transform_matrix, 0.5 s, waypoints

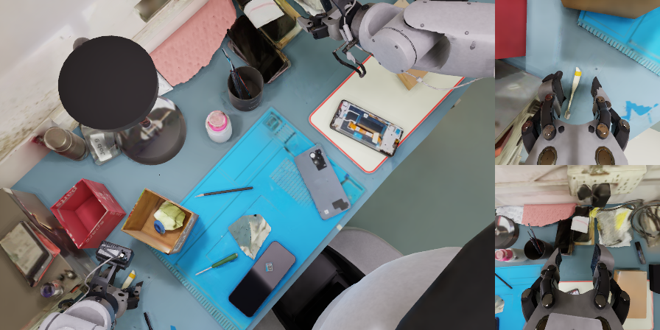R 506 -359 224, 76 0 -65, 0 -100 0, 58. L 387 309 31, 16 -28 -95, -88 -48 -1, 49. Camera 271 45 998, 12 -12 -99, -69 -72 0
right matrix: 0.647 -0.004 0.763 0.506 -0.004 -1.000 -0.002 -0.359 0.763 -0.002 -0.647 0.224; gripper: 0.058
left matrix: 0.454 -0.877 0.157 0.387 -0.833 -0.480 -0.276 0.309 0.318 -0.006 -0.948 0.031; gripper: 0.049

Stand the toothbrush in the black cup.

right matrix: 0.647 -0.003 0.763 0.506 -0.004 -1.000 -0.001 -0.359 0.763 -0.002 -0.647 0.224; gripper: 0.060
left matrix: 0.455 -0.877 0.152 0.384 -0.833 -0.480 -0.276 0.308 0.315 -0.001 -0.949 0.016; gripper: 0.050
